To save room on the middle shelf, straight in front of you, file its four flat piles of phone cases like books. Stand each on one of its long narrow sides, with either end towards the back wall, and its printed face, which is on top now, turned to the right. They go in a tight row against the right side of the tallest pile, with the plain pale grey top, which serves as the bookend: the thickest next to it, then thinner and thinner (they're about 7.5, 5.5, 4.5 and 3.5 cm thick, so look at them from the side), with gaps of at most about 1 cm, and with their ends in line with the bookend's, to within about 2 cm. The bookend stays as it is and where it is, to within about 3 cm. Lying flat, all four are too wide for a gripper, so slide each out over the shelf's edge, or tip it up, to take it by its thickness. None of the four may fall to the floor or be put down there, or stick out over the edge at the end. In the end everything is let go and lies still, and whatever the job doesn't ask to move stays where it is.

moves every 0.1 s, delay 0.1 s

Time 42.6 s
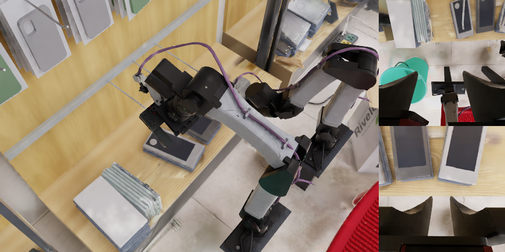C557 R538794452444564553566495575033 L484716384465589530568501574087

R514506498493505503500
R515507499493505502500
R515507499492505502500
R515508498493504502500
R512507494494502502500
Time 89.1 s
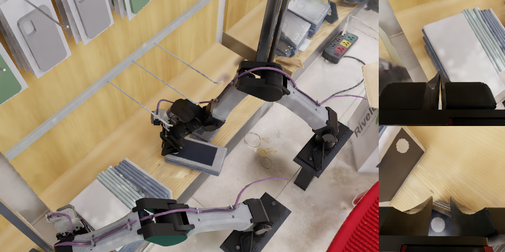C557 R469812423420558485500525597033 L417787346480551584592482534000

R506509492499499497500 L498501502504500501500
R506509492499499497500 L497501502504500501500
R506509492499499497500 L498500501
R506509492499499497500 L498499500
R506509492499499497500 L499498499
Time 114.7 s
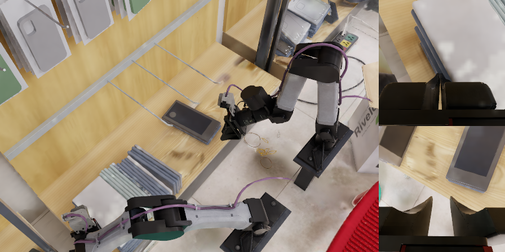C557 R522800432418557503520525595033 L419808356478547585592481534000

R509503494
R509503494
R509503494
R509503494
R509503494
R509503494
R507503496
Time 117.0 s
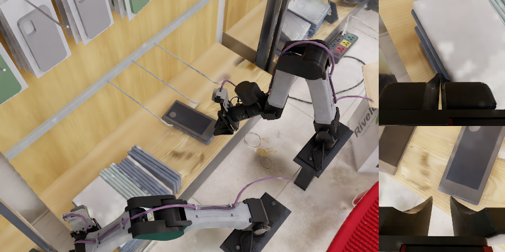C557 R513802442415552503519526595033 L419808356478547585592481534000

R471504519500499505500
R468505521500499505500
R462505527501499507500
R472504520501499505500
R472504519500499504500
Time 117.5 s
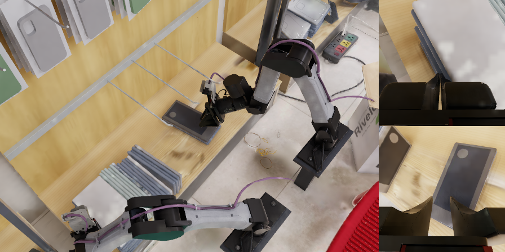C557 R502803450411546503517527595033 L419808356478547585592481534000

R467503520500498504500
R461504525501499504500
R472505518501499503500
R472506517500499503500
R468507519
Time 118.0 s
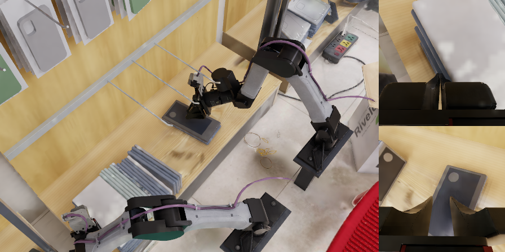C557 R490802458409541502514526595033 L419808356478547585592481534000

R462507524500499502500
R471505518
R471508517
R467513517501500500500
R461514521
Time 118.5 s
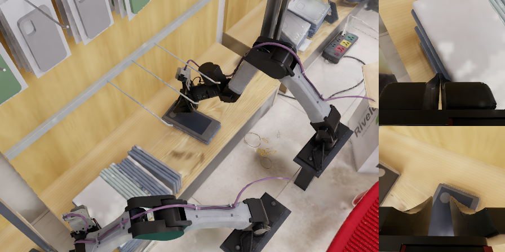C557 R477804466408540502513527596033 L419808356478547585592481534000

R471511515
R469512511502501497500
R463514508503502493500
R468512508504502495500
R477514502503502494500
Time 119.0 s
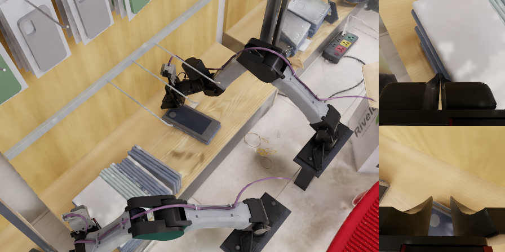C557 R466806472410544502515526595033 L419808356478547585592481534000

R487520499500501491500
R493526500499502489500
R496527499498501490500
R496524498498501492500
R496521497498500493500
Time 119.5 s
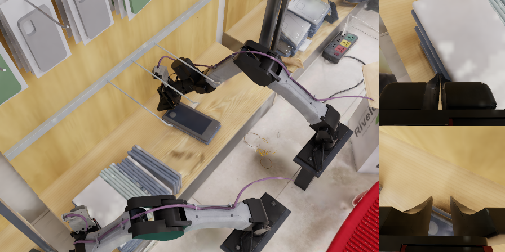C557 R464812472417556501520526594033 L419808356478547585592481534000

R502516491499500495500
R507512486500500497500
R520511480498499494500
R530508476496499491500
R535503474496498490500
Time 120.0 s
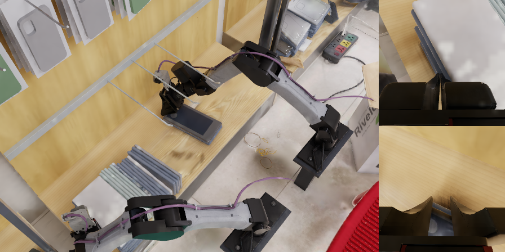C557 R469816469421562499521528593033 L419808356478547585592481534000

R537505473496498490500
R538505473496497490500
R537506474496497491500
R525506480497497493500
R521504482497497495500
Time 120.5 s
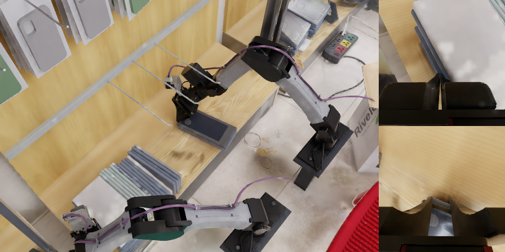C557 R485816460430572494524531592033 L419808356478547585592481534000

R519501484498497496500
R520500483498498496500
R517500485498498496500
R514500488498498497500
R511500489498498497500
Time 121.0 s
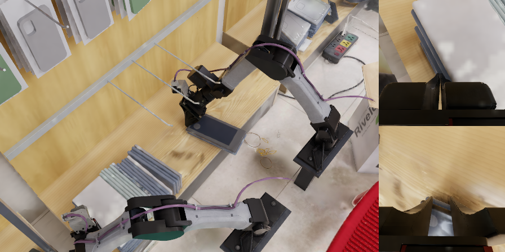C557 R492816456434575491524532591033 L419808356478547585592481534000

R510500490498498498500
R510501490498498498500
R510501490499498497500
R510501491499499497500
R508500492
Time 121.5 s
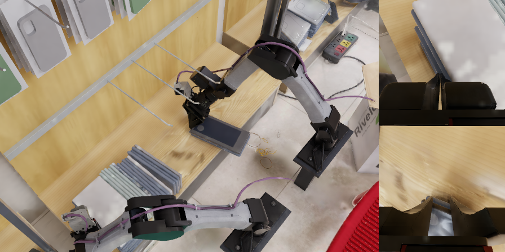C557 R495816454436576489524533591033 L419808356478547585592481534000

R505500494
R503501495
R502501495
R502501495
R502501495
R502501495
R502501496
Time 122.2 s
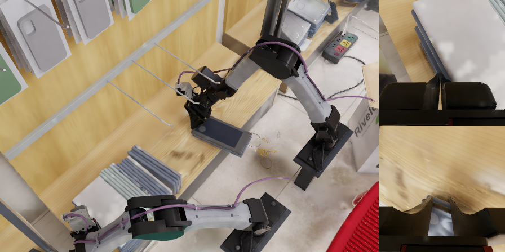C557 R496816454436576489524533591033 L419808356478547585592481534000

R501501496
R500501497
hold
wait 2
R495497502502500503500
R490494506503500507500
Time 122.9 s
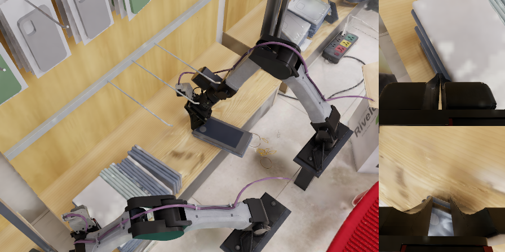C557 R497816453437577488524533591033 L419808356478547585592481534000

R485491511505500511500
R481488514506500513500
R484489517507499515500
R487491519508498517500
R489496515509497517500
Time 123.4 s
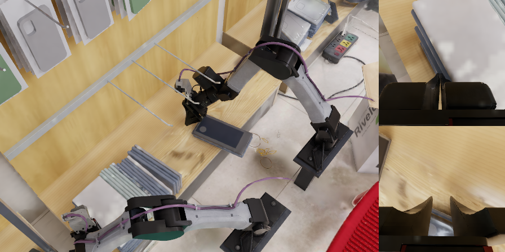C557 R490812456424565494517528594033 L419808356478547585592481534000

R491502513509497515500
R490512502511499512500
R489521493512500509500
R491522483514503505500
R490519474517505502500
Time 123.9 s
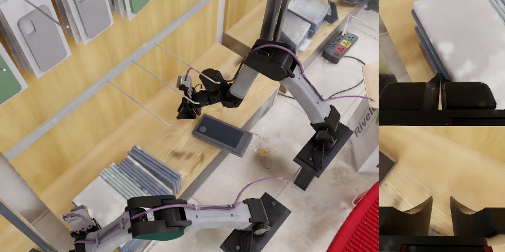C557 R481808458409542503509512599033 L419808356478547585592481534000

R496516472519509499500
R502515476521512496500
R511515482521515493500
R515512487522516492500
R517504490523516492540
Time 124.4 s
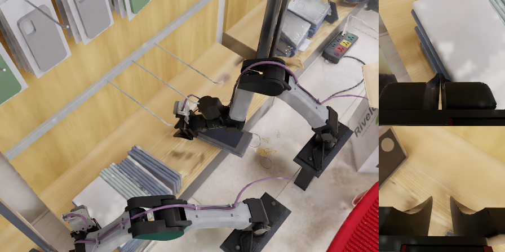C557 R480811441410542515512491599033 L419808356478547585592481534000

R517496491523516492540
R518488493523517491527
R518481495523517492506
R519477496522517493500
R523479497521517492500
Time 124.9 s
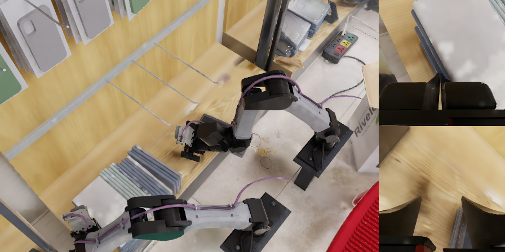C557 R489813430422550537518461590077 L419808356478547585592481534000

R526481497521517491500
R526480496521516493500
R525478496521515495500
R522477495520515497500
R520477494520515499500
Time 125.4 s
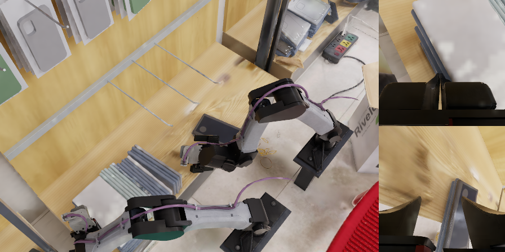C557 R504811425439553559513433573077 L419808356478547585592481534000

R517477493519514501500
R515480493519512503500
R516485494519511504500
R516494495520509503500
R518504497521508502500
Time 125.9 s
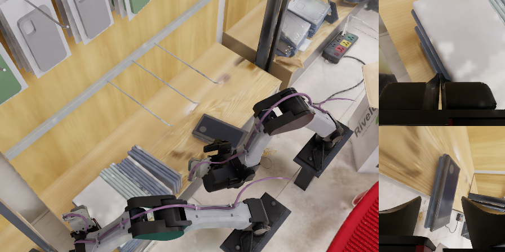C557 R517807421453543577505414551077 L419808356478547585592481534000

R516511499521506502500
R510513499518503505500
R501509498512502509500
R498508498510500509500
R497509498509500508500
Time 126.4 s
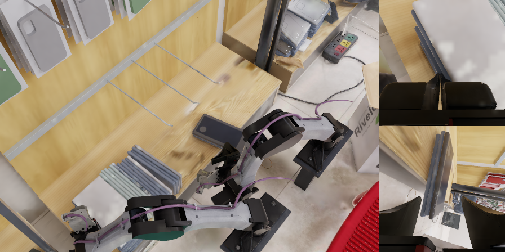C557 R526810421460527588496404528077 L419808356478547585592481534000

R498510498509499506500
R496512498505499508500
R493512498502499509500
R492511498502499508500
R493512498502499506500
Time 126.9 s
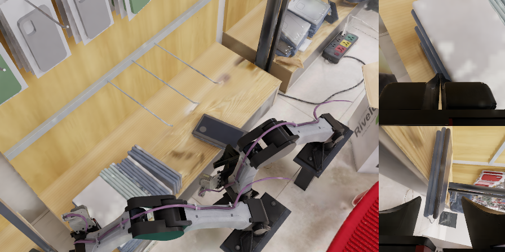C557 R527813421460520589497402521077 L419808356478547585592481534000

R494513499502499505500
R494512499502499505500
R494509499502499505500
R494506499502499505500
R494505498501499505500
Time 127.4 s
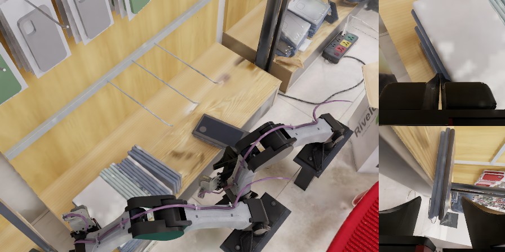C557 R527816421460520589497402520077 L419808356478547585592481534000

R494505498501499505500
R494505498502499504500
R494505499502499504500
R494505499501499505500
R495505499502499504500
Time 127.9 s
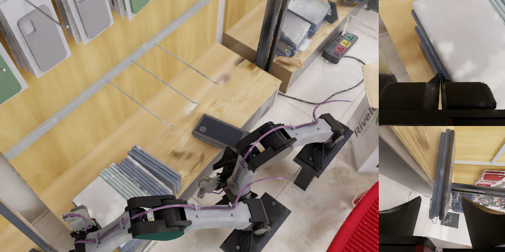C557 R527816421459520589499402521077 L419808356478547585592481534000

R496504500502499503500
R496504500502499503500
R496504500502499503500
R496504500503499503500
R496504500503499502500
R496504500502499503500
R495504500502499503500
R496504500502499503500
R496504500503499502500
R496504500503499502500
R496504500502499503500
R499507507503500503500
R503509514504502503500
R508509521505503502500
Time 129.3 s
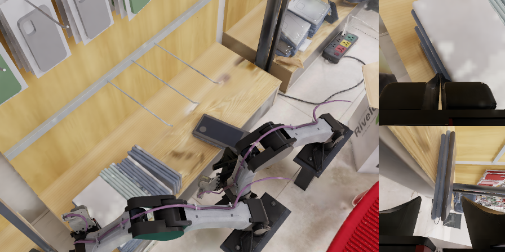C557 R526817420459520589501403522077 L419808356478547585592481534000

R511509526506504501500
R509506522506503501500
R508504519506503500500
R507503518506503500500
R507503519505503501500
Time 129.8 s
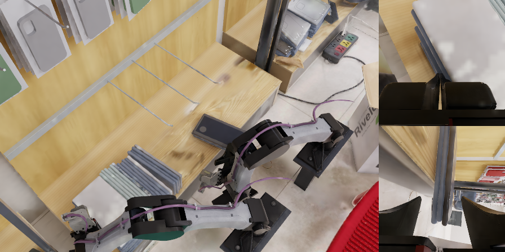C557 R529818426462518591503402520077 L419808356478547585592481534000

R507504517505503501500
R507503515505503500500
R505503513504502501500
R504504513503503503500
R505503515503503501500
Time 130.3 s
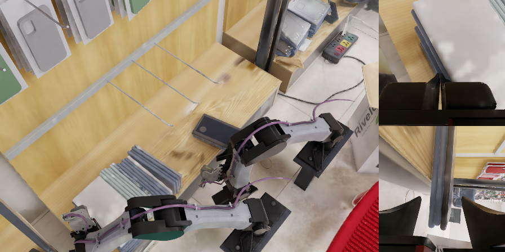C557 R531818430466517593503402519077 L419808356478547585592481534000

R504503513503503501500
R503502510504502501500
R501502507503501501500
R499503505503500503460
R499502506503500502460
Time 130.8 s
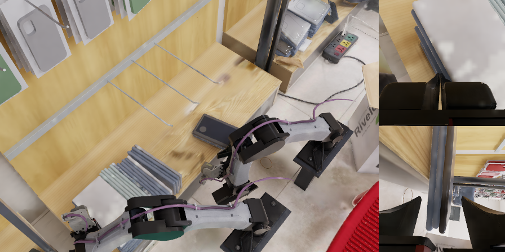C557 R532818432468517593503402519059 L419808356478547585592481534000

R500502506503500501460
R501501506504501500461
R500502505503501500463
R498506504500501502464
R497508503499501503465
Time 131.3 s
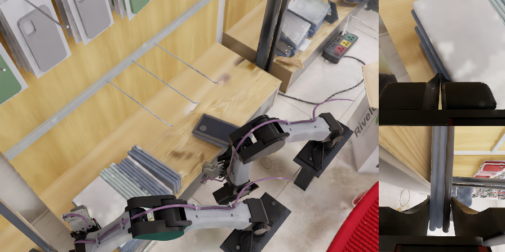C557 R532817433467514593503401516036 L419808356478547585592481534000

R500507504500502500465
R501507504
R500508503
R499509503498502502490
R499509503498502502490
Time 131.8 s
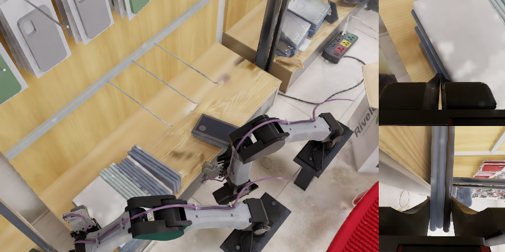C557 R532816433467513593504401515035 L419808356478547585592481534000

R500509503
R500509503
R500509503
R500509503
R500509503
R500509503
R501509503
R500509503
R500509503
R500509503
R500497502
R500485501
R499474500497502502490
R496464499497501505490
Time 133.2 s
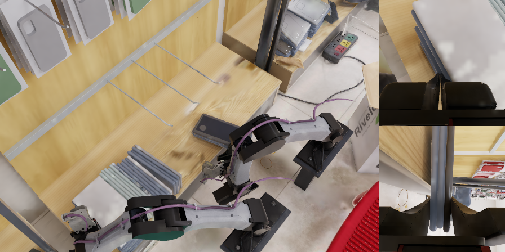C557 R533815433468514594501401516035 L419808356478547585592481534000

R491459494494500511490
R488457489492500515490
R485460486489500518490
R484465483487500520490
R484471482487500519490
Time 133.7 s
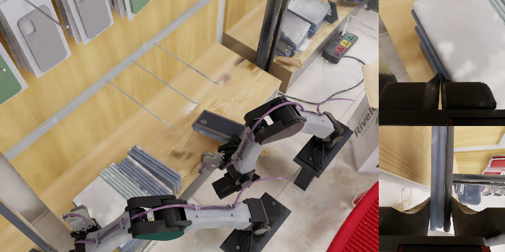C557 R532803430469526592512406531034 L419808356478547585592481534000

R483476482486500519490
R483481482486500519490
R484483482486501519490
R483484482486501519490
R483485482485502519490
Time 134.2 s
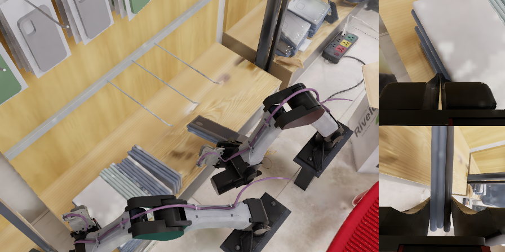C557 R527797422464540584530420551034 L419808356478547585592481534000

R482485482485502519490
R482485482485502519490
R482485482485503519490
R482485482485503519490
R481485482484503519490
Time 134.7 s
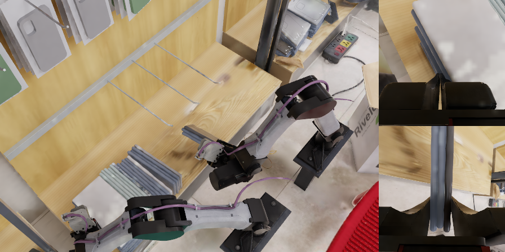C557 R521796414457552574545442568034 L419808356478547585592481534000

R481485481483503519490
R481485482483504518490
R480486483483504518490
R479487484482505518490
R479488485482505517490
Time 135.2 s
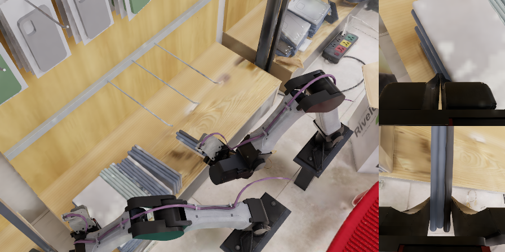C557 R514794406448560560555470578034 L419808356478547585592481534000

R477490487481506516490
R476492489481506515490
R473497496480507514490
R470502500479508512490
R468505506480507509490
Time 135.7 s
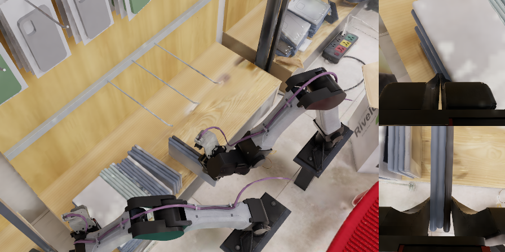C557 R506795399439565545560501580034 L419808356478547585592481534000

R468510510482506506490
R468511512487504504490
R467505510492503505490
R465497508495502507490
R468493507497502507490
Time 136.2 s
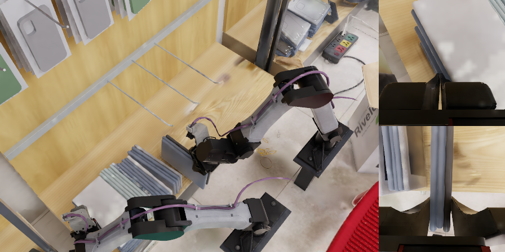C557 R498801403439571535564518575034 L419808356478547585592481534000

R472493509499502506490
R475494509500502505490
R475494509500501505490
R475493509500501505490
R476492509500502506490
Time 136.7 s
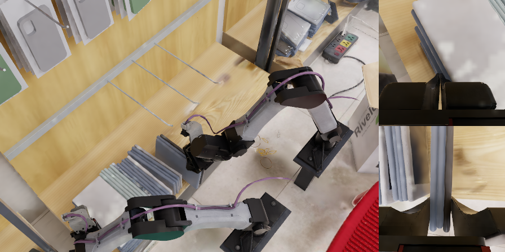C557 R493802405438571533564522574034 L419808356478547585592481534000

R476492509501502506490
R477492509501502505490
R479492508501502505490
R482491507501502505490
R483491505501502505490
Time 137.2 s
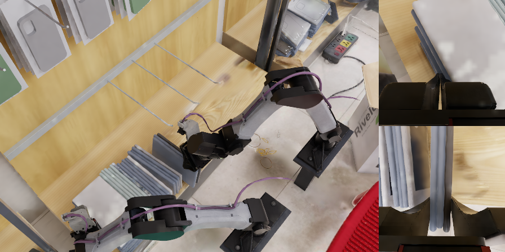C557 R491802406437571532564523574034 L419808356478547585592481534000

R483491505501502505490
R483491505501502505490
R483491506501502505490
R483491506502502505490
R484491506502502505490
R484491506502503505490
R484491506502503505490
R484491506501503505490
R484491506501503505490
R484491506501503505490
R481489506500502504490
R478487507499500503490
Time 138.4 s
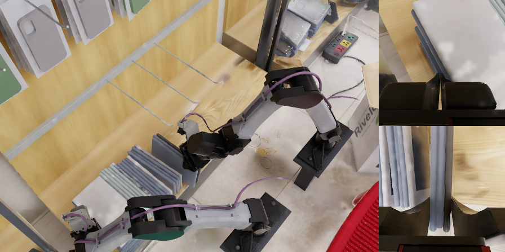C557 R490802406437571531563524574034 L419808355478547585592481534000

R479488504
R482492501499499501490
R484496497
R485499496
R486499496
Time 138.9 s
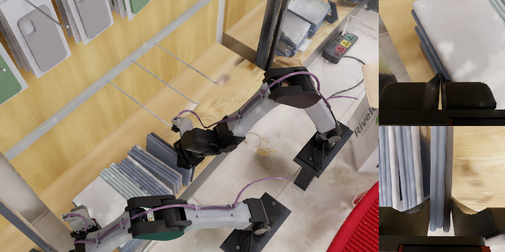C557 R486800406436571529562525574034 L419808355478547585592481534000

R487498495
R487498495
R487497495
R488495495
R489494496500501503490
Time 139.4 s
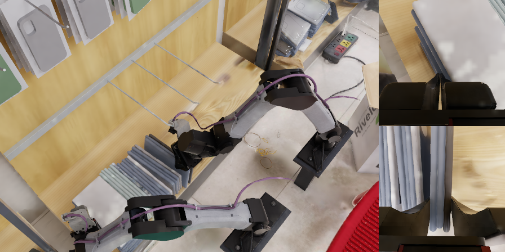C557 R484802406437572529563524574034 L419808356478547585592481534000

R490494496500501503490
R490494496500501503490
R490494496500501503490
R490494496500501503490
R490494496500501503490
R490494496500501503490
R492495497500501503490
R495496499
